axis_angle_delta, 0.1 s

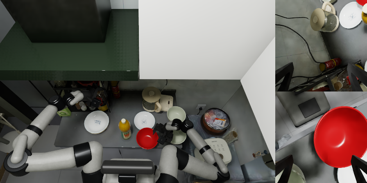R 285 -170 159, -19 35 -92, 46 86 23, 89. L 424 189 465, 39 -66 -65, -61 34 -72, 84. Camera -108 -43 1290, 56 2 -83, 1 -100 -2

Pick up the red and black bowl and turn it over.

right position: -1.0 0.2 -1.0; rotation: -0.36 0.78 0.50 2.7
left position: 0.0 0.0 0.0; gripper: 8.5
